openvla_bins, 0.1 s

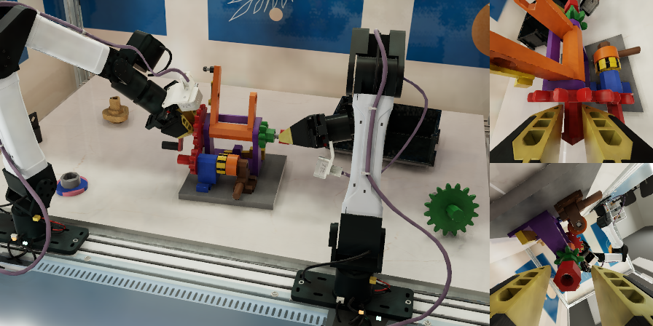R 84 -53 1316, -97 17 15, -15 3 -99, 55. L -112 -78 1347, 72 50 48, -18 80 -57, 22. Camera 756, 0 -85 -52

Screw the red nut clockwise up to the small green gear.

128 128 128 143 129 125 152 128 128 128 128 128 128 0
